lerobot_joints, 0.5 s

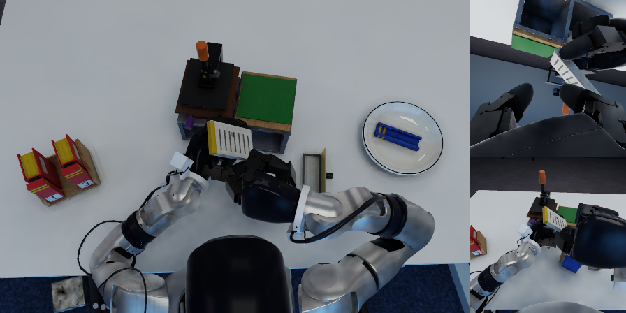R joints -53 -65 9 -50 -35 -34 32, 224 -44 236, 89 4 -46, -15 97 -19, 30, tips -13 65 129, -14 103 127, -49 43 59. L joints -24 31 -37 -30 -63 15 40, 282 -21 180, 5 -92 39, 100 6 1, 64, tips 13 45 128, 13 119 136, 46 40 57. Camera 1 0 849, 36 -1 -93, -2 -100 0
{"right_j1.pos": -53.2, "right_j2.pos": -64.8, "right_j3.pos": 8.7, "right_j4.pos": -49.8, "right_j5.pos": -34.8, "right_j6.pos": -33.7, "right_j7.pos": 31.9, "right_grip.pos": 31, "right_thumb_x.pos": -13.2, "right_thumb_y.pos": 64.7, "right_thumb_z.pos": 129.4, "right_index_x.pos": -13.9, "right_index_y.pos": 102.8, "right_index_z.pos": 126.8, "right_middle_x.pos": -49.1, "right_middle_y.pos": 43.1, "right_middle_z.pos": 59.4, "left_j1.pos": -24.0, "left_j2.pos": 31.2, "left_j3.pos": -36.9, "left_j4.pos": -30.1, "left_j5.pos": -63.2, "left_j6.pos": 14.6, "left_j7.pos": 39.9, "left_grip.pos": 66, "left_thumb_x.pos": 12.5, "left_thumb_y.pos": 44.6, "left_thumb_z.pos": 127.9, "left_index_x.pos": 13.2, "left_index_y.pos": 119.4, "left_index_z.pos": 136.0, "left_middle_x.pos": 45.7, "left_middle_y.pos": 40.0, "left_middle_z.pos": 57.4}

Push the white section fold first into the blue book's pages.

{"right_j1.pos": -70.3, "right_j2.pos": -57.0, "right_j3.pos": 23.5, "right_j4.pos": -49.7, "right_j5.pos": -44.1, "right_j6.pos": -45.4, "right_j7.pos": 37.2, "right_grip.pos": 37, "right_thumb_x.pos": -13.2, "right_thumb_y.pos": 64.9, "right_thumb_z.pos": 129.4, "right_index_x.pos": -13.9, "right_index_y.pos": 102.6, "right_index_z.pos": 126.8, "right_middle_x.pos": -49.1, "right_middle_y.pos": 43.1, "right_middle_z.pos": 59.4, "left_j1.pos": -24.0, "left_j2.pos": 30.0, "left_j3.pos": -36.6, "left_j4.pos": -31.4, "left_j5.pos": -65.3, "left_j6.pos": 15.4, "left_j7.pos": 43.2, "left_grip.pos": 22, "left_thumb_x.pos": 12.5, "left_thumb_y.pos": 44.6, "left_thumb_z.pos": 127.9, "left_index_x.pos": 13.2, "left_index_y.pos": 119.8, "left_index_z.pos": 136.0, "left_middle_x.pos": 45.7, "left_middle_y.pos": 40.0, "left_middle_z.pos": 57.4}
